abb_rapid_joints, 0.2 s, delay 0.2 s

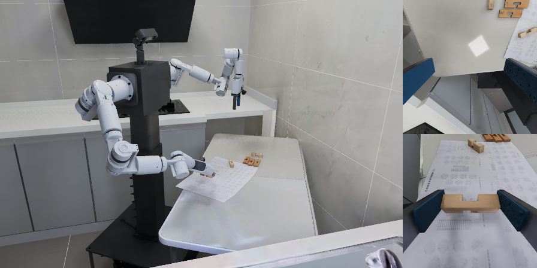R joints -48 56 20 -88 90 36 -51, 394 -89 58, 17 78 -60, 98 -20 1, 69. L joints -152 -66 129 -105 -70 131 -62, 417 409 288, -2 0 -100, 1 -100 0, 94. Camera 846 -1413 778, -32 88 -34, 94 34 0
T_ROB_R: MoveAbsJ [-47.8,56.3,20.1,-87.9,90.4,36.4,-50.9], vmax, fine, tool0;
T_ROB_R: g_MoveTo 68.8;
T_ROB_L: MoveAbsJ [-151.9,-65.8,128.8,-104.6,-70.4,131.5,-61.8], vmax, fine, tool0;
T_ROB_L: g_MoveTo 94.0;

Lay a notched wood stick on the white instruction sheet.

T_ROB_R: MoveAbsJ [-49.6,55.8,20.4,-87.2,91.5,36.0,-53.5], vmax, fine, tool0;
T_ROB_R: g_MoveTo 57.0;
